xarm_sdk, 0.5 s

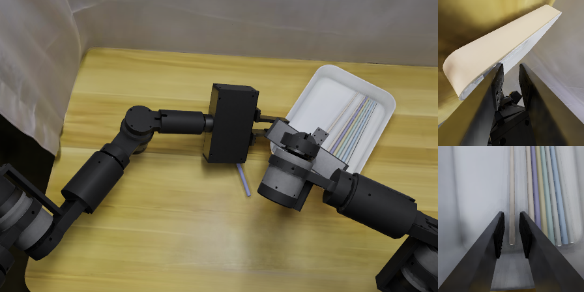R 468 -159 23, 36 -23 -90, -57 -82 -1, 18. L 512 -90 64, 19 -93 -32, 70 -10 71, 18. Camera 91 14 857, 42 3 -91, 7 -100 0
right.set_servo_cartesian([467.6, -159.4, 22.8, -179.2, -25.3, -35.0])
right.set_gripper_position(180)
left.set_servo_cartesian([511.8, -90.0, 63.5, 114.1, 38.9, 27.0])
left.set_gripper_position(182)

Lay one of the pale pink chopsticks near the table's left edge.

right.set_servo_cartesian([466.9, -158.3, 18.2, -179.6, -25.6, -34.7])
right.set_gripper_position(28)
left.set_servo_cartesian([512.3, -87.9, 60.5, 114.5, 38.5, 27.2])
left.set_gripper_position(175)
